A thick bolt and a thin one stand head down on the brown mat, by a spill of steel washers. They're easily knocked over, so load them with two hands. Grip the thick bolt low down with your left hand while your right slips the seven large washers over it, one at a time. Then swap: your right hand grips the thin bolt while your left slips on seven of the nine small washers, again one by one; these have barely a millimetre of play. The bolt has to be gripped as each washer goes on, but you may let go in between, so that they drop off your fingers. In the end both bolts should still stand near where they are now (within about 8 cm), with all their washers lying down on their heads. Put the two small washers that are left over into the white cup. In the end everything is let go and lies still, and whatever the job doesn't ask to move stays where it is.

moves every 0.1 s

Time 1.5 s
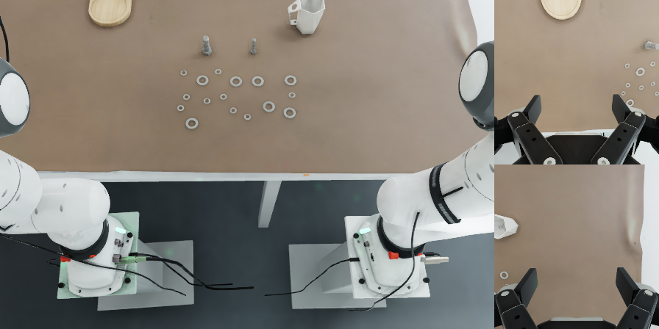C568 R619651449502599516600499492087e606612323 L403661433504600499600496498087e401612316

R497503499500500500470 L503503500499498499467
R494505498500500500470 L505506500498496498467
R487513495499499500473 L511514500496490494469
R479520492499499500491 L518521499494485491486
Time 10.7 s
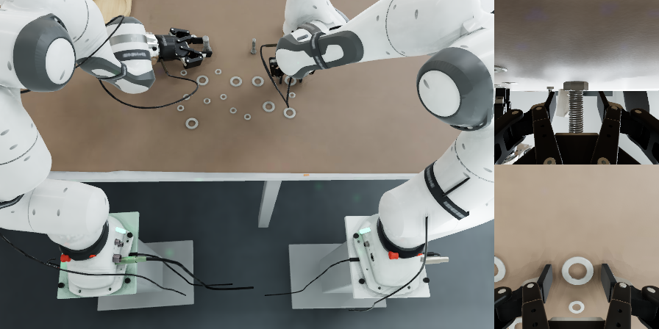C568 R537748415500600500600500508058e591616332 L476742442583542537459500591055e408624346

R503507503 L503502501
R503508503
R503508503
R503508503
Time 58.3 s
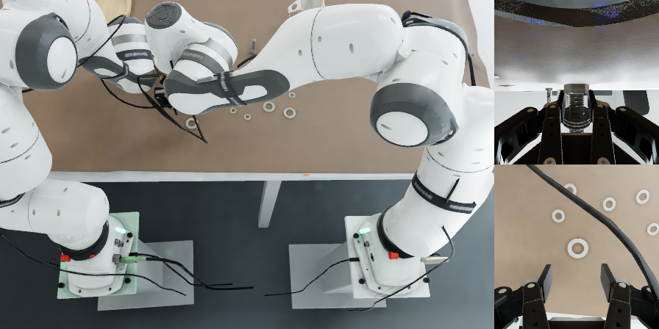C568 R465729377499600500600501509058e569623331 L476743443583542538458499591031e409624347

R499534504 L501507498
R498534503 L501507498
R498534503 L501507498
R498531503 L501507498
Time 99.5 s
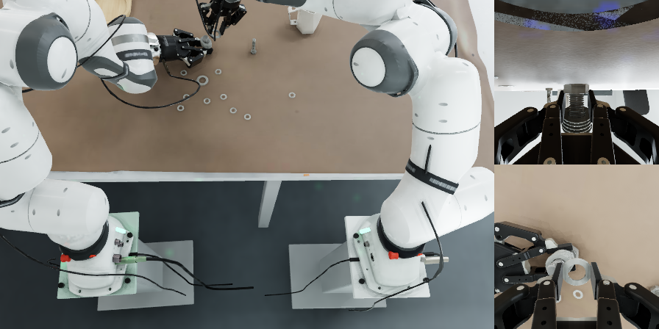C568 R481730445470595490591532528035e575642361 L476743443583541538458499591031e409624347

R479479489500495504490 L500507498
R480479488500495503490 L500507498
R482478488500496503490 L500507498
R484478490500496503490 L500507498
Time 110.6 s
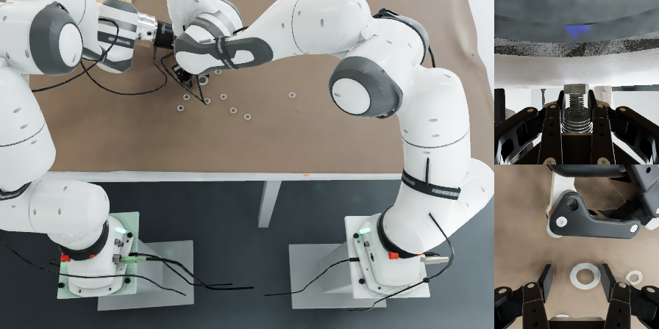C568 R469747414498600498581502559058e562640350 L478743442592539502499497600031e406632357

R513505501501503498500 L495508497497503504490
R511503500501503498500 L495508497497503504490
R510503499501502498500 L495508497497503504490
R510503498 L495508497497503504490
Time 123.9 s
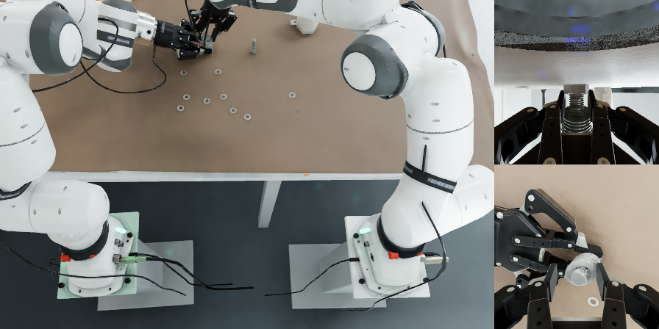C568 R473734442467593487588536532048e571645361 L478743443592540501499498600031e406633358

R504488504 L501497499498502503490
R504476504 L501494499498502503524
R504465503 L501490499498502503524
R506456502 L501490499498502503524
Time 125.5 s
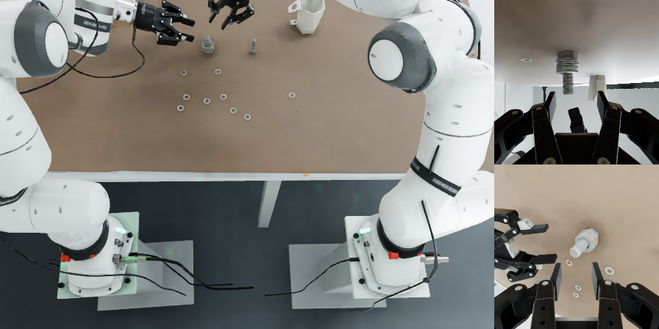C568 R483720444446582481584551482038e582636359 L466728446591541500501498600054e402627351

R531490483486523508500 L498455481500504504487
R531490484485523508500 L500468479503509507488
R532490484485523508500 L502477477506514510500
R532490485486523508500 L506481478508517513500
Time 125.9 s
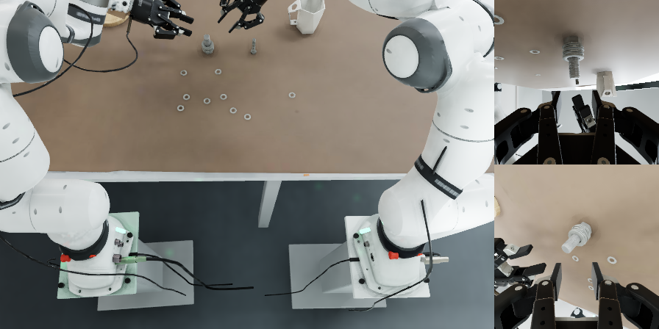C568 R489720443435574482573553457038e587632357 L465723443588548494510494599042e402624347

R532490485486523507500 L509482480510519513500
R532490485486523507500 L511484482512520514500
R532490485486523507500 L511486483513520514500
R532490486486524508500 L510488484513520514500
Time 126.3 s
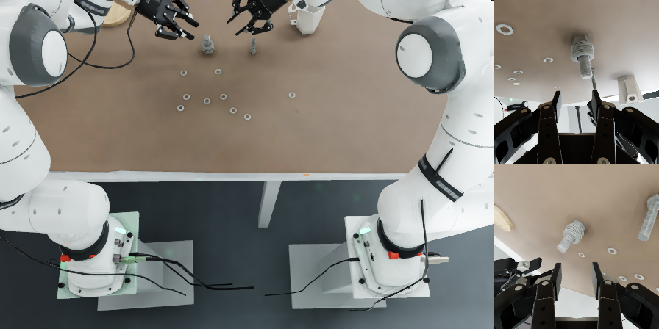C568 R495721441426566486557550435038e592628354 L469723439578560483531486594042e405624346

R532491487486524508500 L510489485514520514500
R532491487487524507500 L509489485514519514500
R533491488487524507500 L509490486515519514500
R532490488487524507500 L508489486515519514500
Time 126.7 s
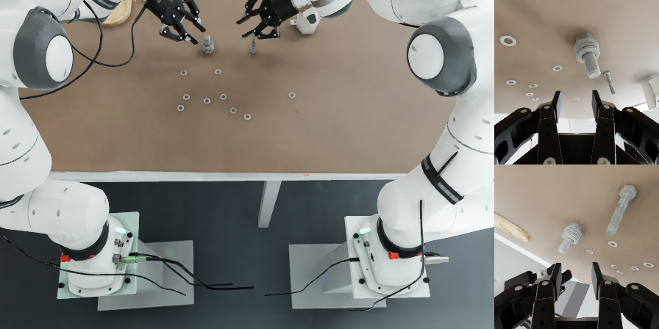C568 R500721440419558493537543418038e595625350 L472724436566572476551481584042e408623345

R533490488487524507500 L508489486515519514500
R533490488487524507500 L507489486515519514500
R534490489486524507500 L507488486515519514500
R534490489486524507500 L506488486516519514500
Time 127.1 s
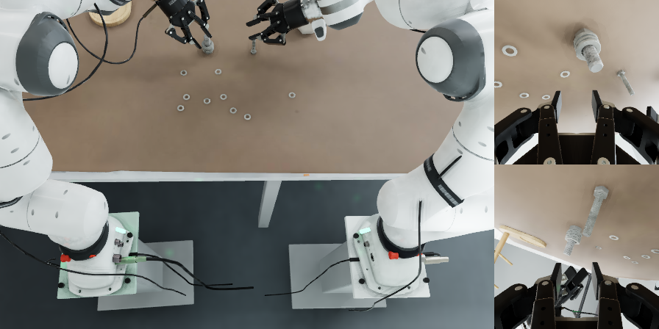C568 R506722439414551503516531406038e597622346 L475726432550582474569479569042e411623344

R534490490487524507500 L506488487516519514500
R534489490487525507500 L506488487516519514500
R534489490487525507500 L506489486515519514500
R533490490487524507500 L505489486515519514500
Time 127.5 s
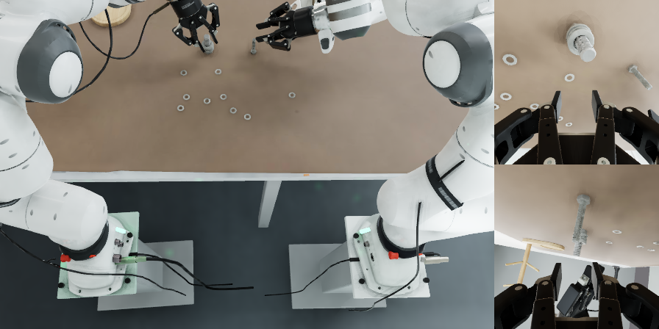C568 R512723439412546514493517402038e598620342 L479727430534591477584481550042e414622341

R532490491488524507500 L504489486515519514500
R529492492488523507500 L503489487516519514500
R527494493488523506500 L502490487516519514500
R522501494492517504500 L501491486516519513500
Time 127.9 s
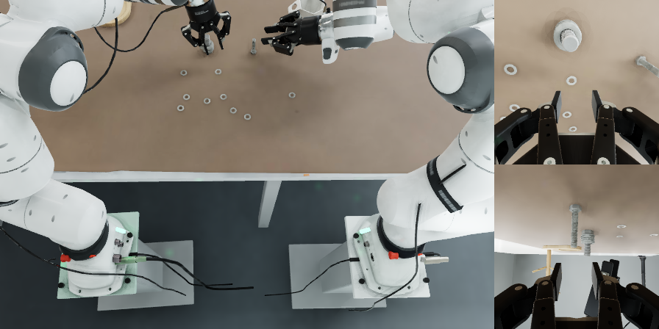C568 R517724438413543525473502404038e598618339 L482729428517597484595488530042e416621339

R519506495496512502500 L499491486516518513500
R514512498499508501500 L498492487515517513500
R509516502501506501500 L497493488514516512500
R504521504502505501500 L497498488511511508500
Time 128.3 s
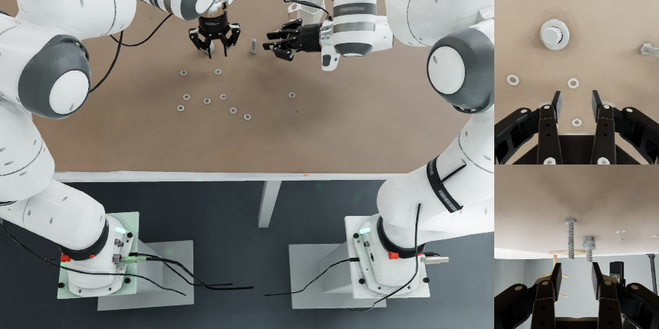C568 R518729436414544528468497405038e598618339 L484731425503600494599498511042e419621337

R502524506503504501500 L497501489508505505500
R502520508503504500500 L495500491506502503500
R503514510504504500500 L493500494505500502500
R503506513504504500500 L494500496505499502500
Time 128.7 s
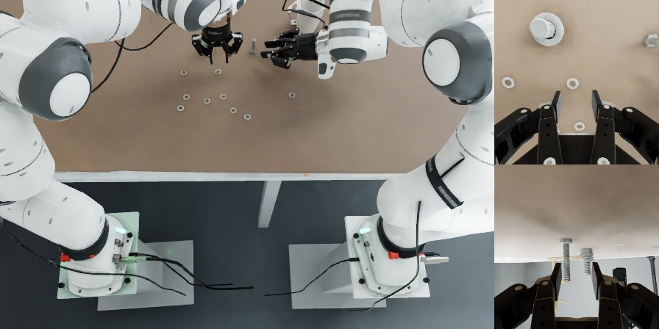C568 R517736435414544527468496405038e598621344 L485735423501600496600499506042e419621337

R504501513505504500500 L494500497504499501500
R505499512505504500500 L495500498504498501500
R505499512505504500500 L496500499504498501500
R506498511504504500500 L496497500504498501500
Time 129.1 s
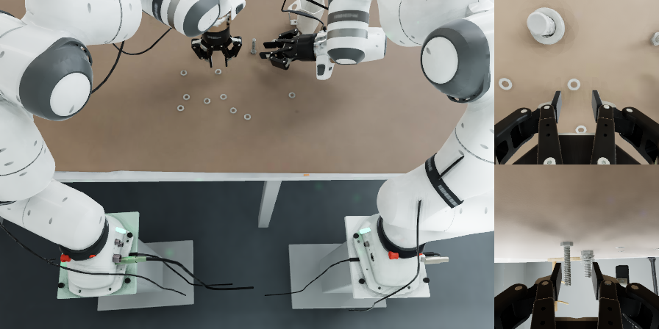C568 R516737435414544528468497405038e598621345 L484738422501600496600499506042e420621337

R506498511504504500500 L496498501504498502500
R507497511504504500500 L496498501504498502500
R507497511504504500500 L497498501504498502500
R507497511504504500500 L497496501504498501500
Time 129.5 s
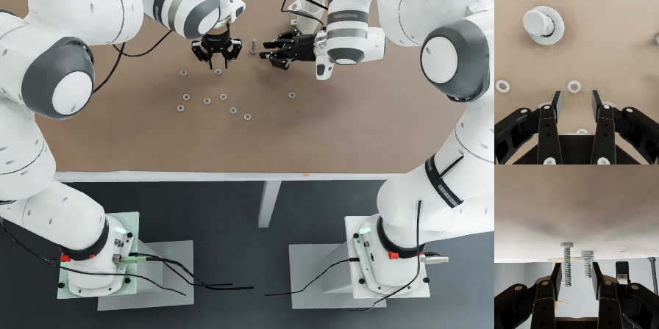C568 R516737436414544528467497406038e598622345 L484740422501600496600499506042e420622338

R507497511504504500500 L497494501504498501500
R506497509504503500500 L497491501504498501500
R505498506 L496490501504498501500
R504499504 L496490501504498501500
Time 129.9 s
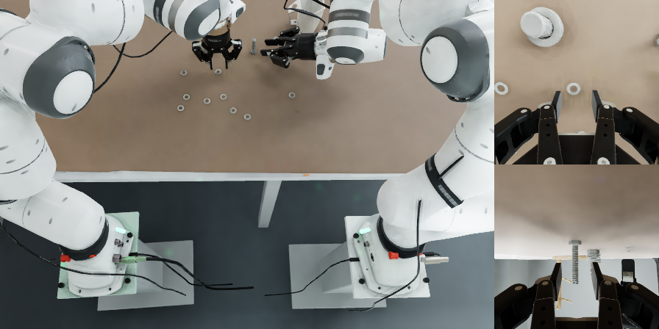C568 R517737438415543532465500406038e598622345 L484741423501600497600499506042e420622338

R503499502 L496490499503498501500
L496491497502498501500
L497492496
R499499499 L498494496
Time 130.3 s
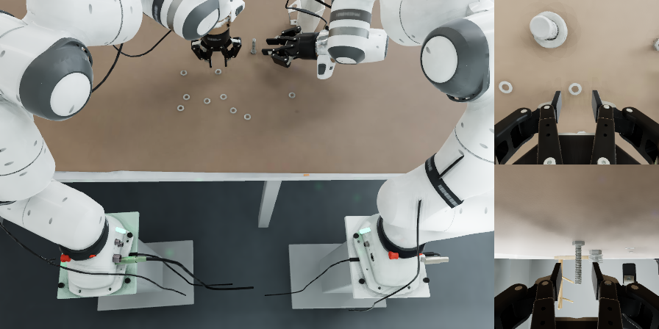C568 R518737438416543532464501407038e598622345 L484739423500600499600500508042e420621337

R499499499 L499497497
R499499499 L499500498
hold
L500502501
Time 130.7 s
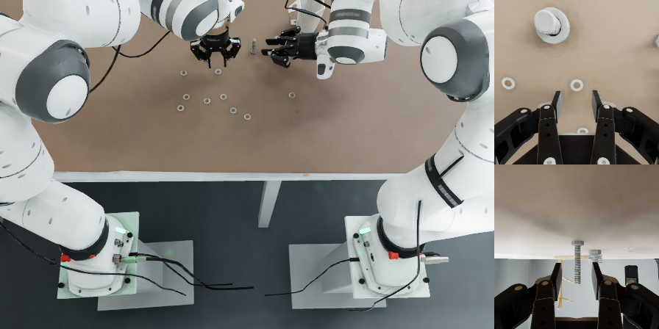C568 R518737438416543532465501407038e598622345 L483738422500600500600500508042e419620336

hold
L501501502
L501501502
L501501502
L501501502
L501501502
L501501502
R496500500 L501505501
R493502502 L501508501
R488505504 L501514501
R484508507 L501519501
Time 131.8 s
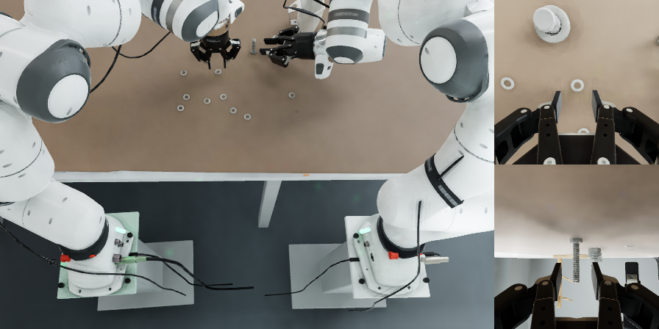C568 R516736438415542532465500406038e597622346 L483740422500600499600500508042e419621336

R483511508 L502519501
R484514509 L502518501
R486516510 L501515501
R488516510 L501512501
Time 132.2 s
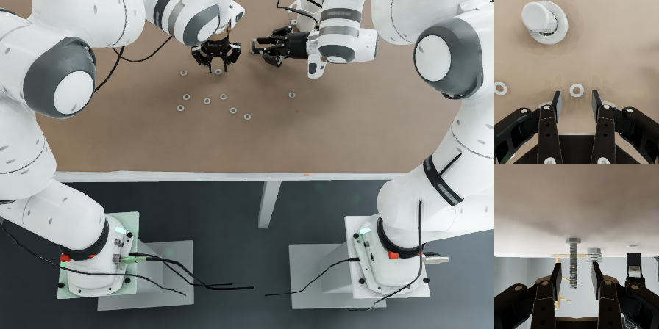C568 R511737439415541532465500406038e596624348 L483744422500600499600501508042e420622338

R491514509 L501509501
R492512508 L500508501
R492511507 L500507501
R494510506 L500507501
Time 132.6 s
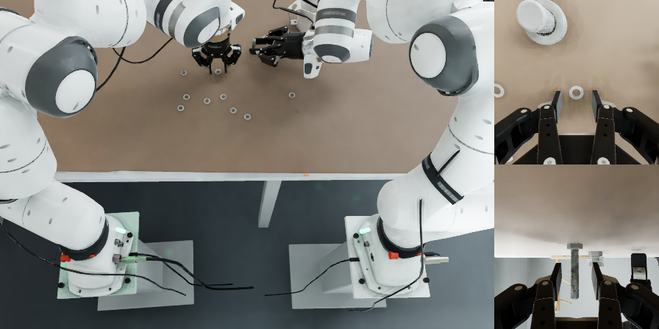C568 R508739441414541532465500406038e595625351 L483745422500600499600500507042e421622339

R496509505 L500507501
R498508504 L500507501
R499507504 L500507501
R499506504 L500508501
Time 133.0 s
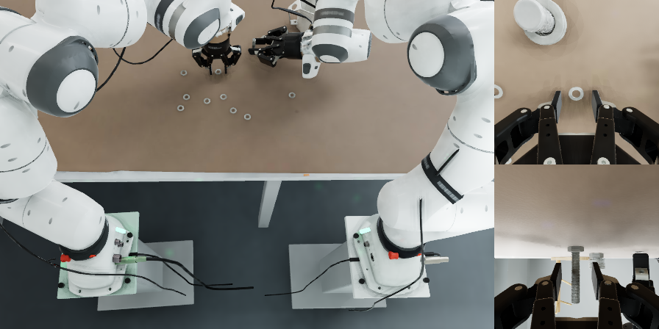C568 R508740441415542532465500406038e595626351 L483746422500600499600500507042e421623339

R499505503 L500508501
R498504501 L500508501
R498502500 L500507501
L500505501
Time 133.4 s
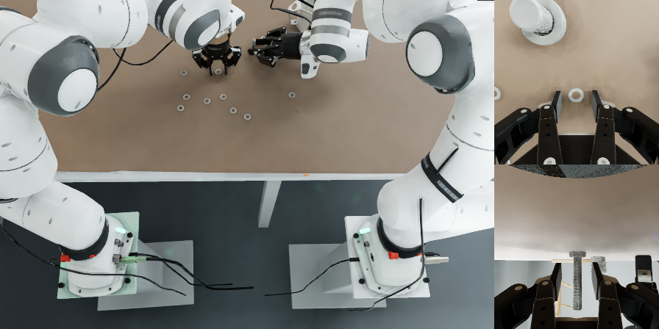C568 R507741442415543532465500406038e595627352 L483747422500600499600500507042e421623340

L500505501
L500505501
R502499500 L500504500
R502499500 L500504500
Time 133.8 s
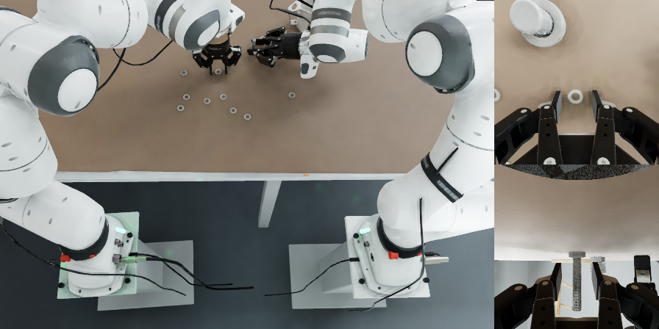C568 R507741442415543532465500406038e595627353 L484747422500600500600500508042e421623340

R502499500 L499504499
R502499500 L499504499
L499504499
L499504499
L499504499
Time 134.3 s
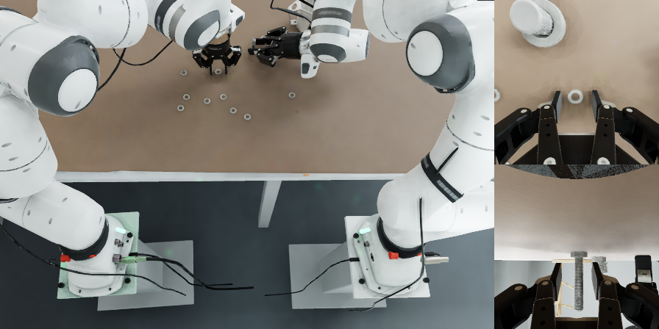C568 R508741442415543532464500407038e595627353 L484747423500600500600500508042e421623340

L499504499
L499504499
L499502499
R500499498 L499500499
R500499498500499500462 L499500499500500500460
R500499498500499500462 L499500499500500500460
R500499499500500500465 L499499499500500500460
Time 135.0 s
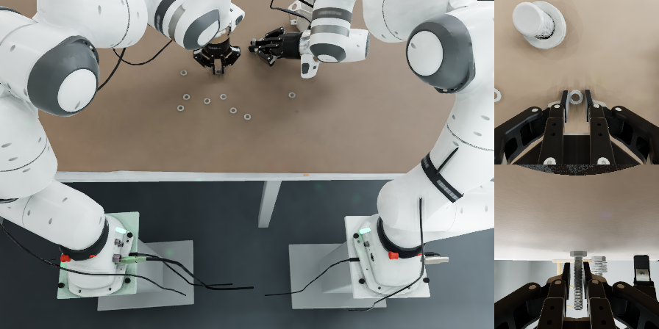C568 R507741442415542532464500407014e595627353 L483747423500600500600500508021e421623340

R500499499500500500483 L499500497500500500476
R500499499500500500490 L500500497500500500482
R500499499500500500490 L500500497500500500482
R500499499500500500490 L500497497500500500482
L500494497
R500501499 L501484498
R500503499 L502475499
R501505499 L510465504501500498490
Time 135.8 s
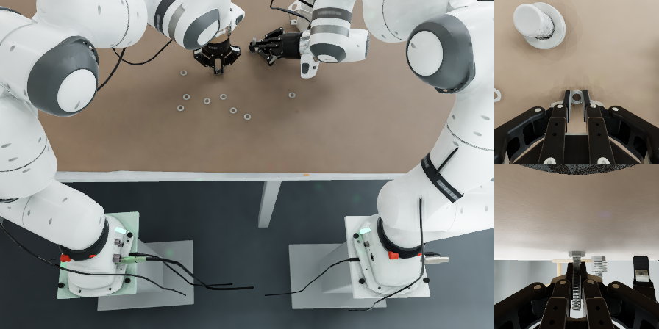C568 R507741442415542532465501407010e595627353 L484746423501600501600499508018e421623339

R501507499 L517455509503500496490
R500507499 L526453513504500495490
R500507499 L532456515504500493490
R500507499 L532463513503500493490
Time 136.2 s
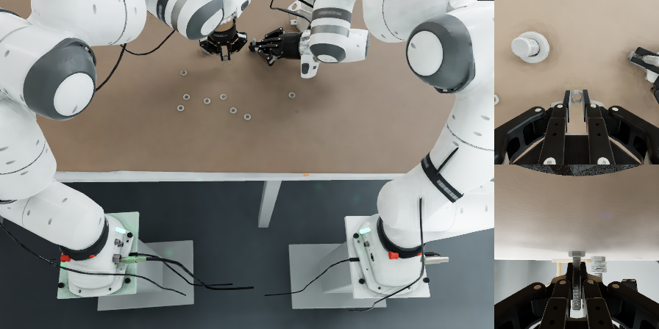C568 R507741442415542532465501406010e595627353 L490736429505600507600495507018e421622338

R500507499 L535466514503500492490
R500507499 L536469515503500492490
R500507499 L534473515502500492490
R500507499 L532478515501499492490
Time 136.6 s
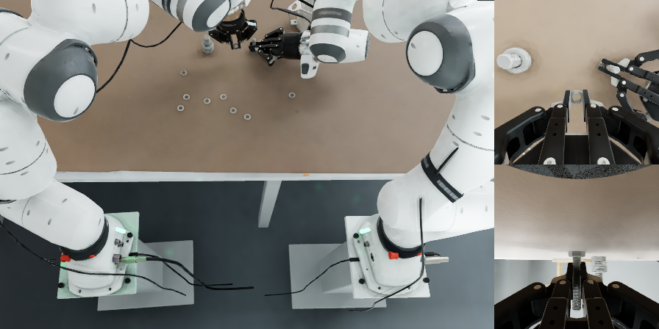C568 R507741442415542533464501407010e595627353 L498729433510599513599489506018e421622338

R500507499 L530483514501499492490
R500507499 L528486513500499492490
R501507498 L523489508499500494490
R501506498 L521490507498500495490
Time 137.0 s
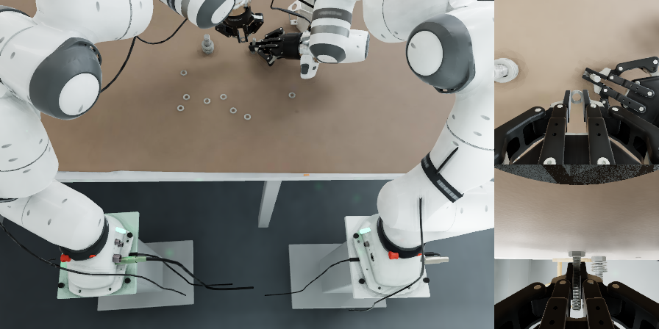C568 R507741442415542533464501407010e595627353 L502727437513598516599486506018e423623339

R501506498 L520491507498500496490
R501506498 L520492507498499496490
R501506498 L519493507498499496490
R501506498 L516493505498500497490
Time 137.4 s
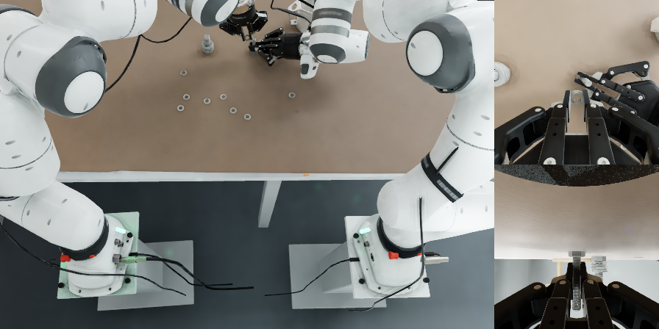C568 R507741442415542533464501407010e595627353 L505727438515598516599484506018e424624341

R501506498 L515493506498500497490
R501506498 L515493506498500497490
R501506498 L513493506498500497490
R501506498 L511493504497500498490
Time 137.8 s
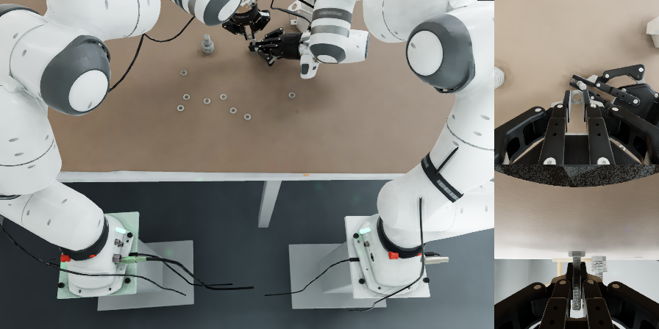C568 R507741442415542533464501407010e595627353 L507727440515597516599484506018e425625342

R501506498 L510492503497500498490
R501506498 L509491501497500498490
R501506498 L508491500497500498490
R501506498 L507491499497500498490
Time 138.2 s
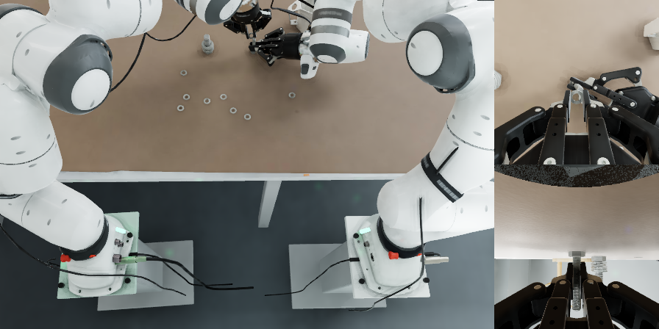C568 R507741442415542533464501407010e595627353 L508727441516597516598483506018e425626343

R501506498 L506492498497500498490
R501506498 L504494499
R501506498 L501498499
R501506498
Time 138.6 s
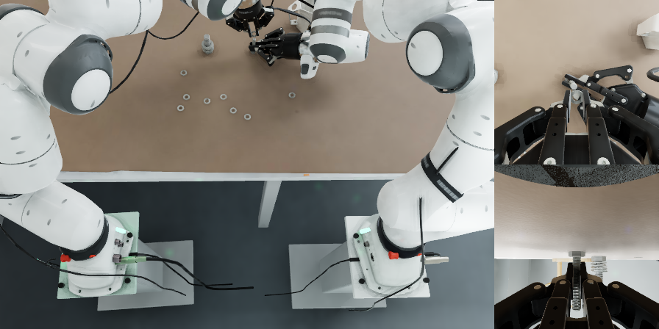C568 R507741442415542533464501407010e595627353 L510725440517598514598482507018e425626343

R501506498 L498502500
R501506498 L498501501
R501506498
R501506498
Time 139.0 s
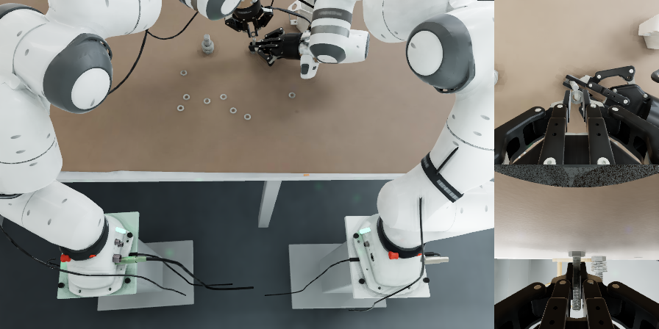C568 R507741442415542533464501407010e595627353 L509725440517598514598482506018e425626344

R501506498
R501506498
R501506498
R501506498
R501506498
R501506498 L500502501
R501506498 L500505501
R501506498 L500507502
R501506498 L501510503
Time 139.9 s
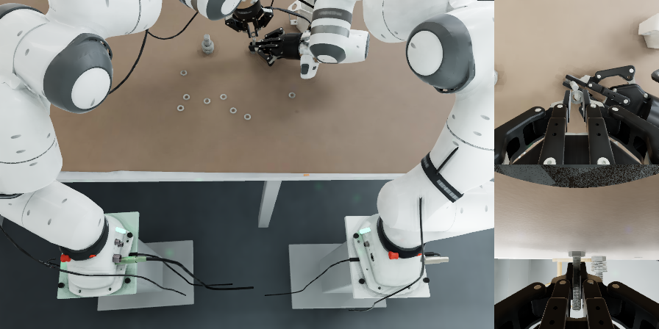C568 R507741442415542533464501407010e595627353 L509726440517598513598482506018e425627344

R501506498 L501511503
R501506498 L501512504
R501506498 L501511504
R501506498 L502510505
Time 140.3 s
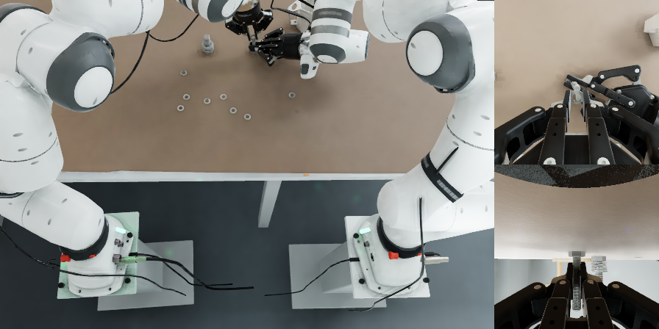C568 R507741442415542533464501407010e595627353 L509729440517598512598482506018e426627345

R501506498 L502509505
R501506498 L501508505
R501506498 L502507505
R501506498 L502506505
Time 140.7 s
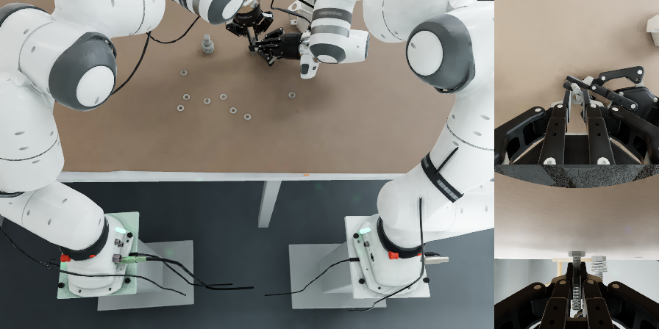C568 R507741442415542533464501407010e595627353 L510730440517598512598482506018e426628346

R501506498 L503506506
R501506498 L503506507
R501506498 L504506507
R501506498 L504507508
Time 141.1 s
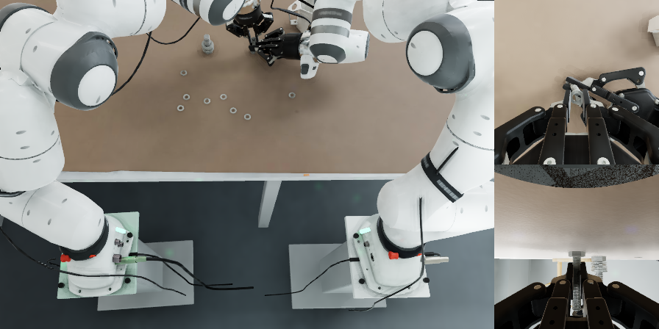C568 R507741442415542533464501407010e595627353 L510731440517598512598482506018e426629346

R501506498 L503507506
R501506498 L501508504
R501506498 L500508504
R501506498 L500508503
R501506498 L500508503
R501506498 L500508503
R501506498 L500508503
R501506498 L500508503
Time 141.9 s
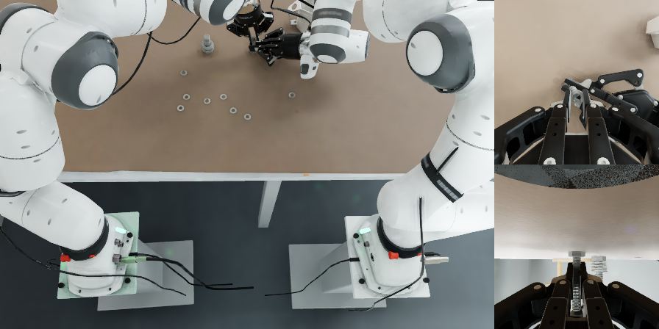C568 R507741442415542533464501407010e595627353 L510731441518598513598481506018e427629346

R501506498 L499508503
R501506498 L499508502
R501506498 L498509501
R501506498 L498509501
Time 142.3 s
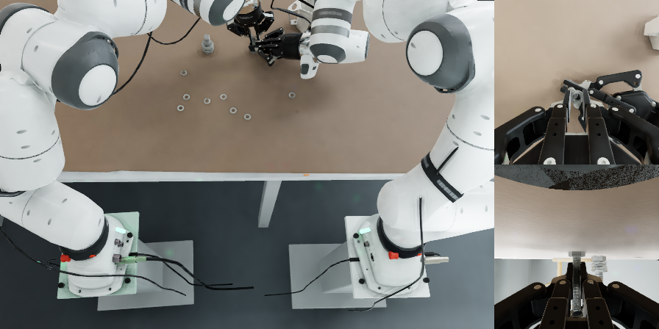C568 R507741442415542533464501407010e595627353 L511731441518597513598481506018e427629346

R501506498 L498509501
R501506498 L498508501
R501506498 L498509501
R501506498 L498506501
R501506498 L499504501
R501506498 L499498500
R501506498 L500491500
R501506498 L498486499
R501506498 L496480498
R501506498 L495478498
R501506498 L494476497
R501506498 L493479496
